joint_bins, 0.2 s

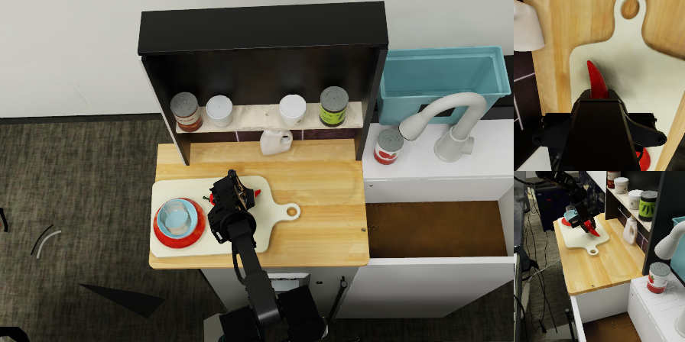R joints 19 8 30 -11 33 113, 321 100 38, 33 4 -94, -94 -8 -34, 21. Camera -1 0 937, 39 7 -92, 1 -100 -7

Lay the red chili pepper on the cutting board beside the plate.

128 131 129 127 124 130 0
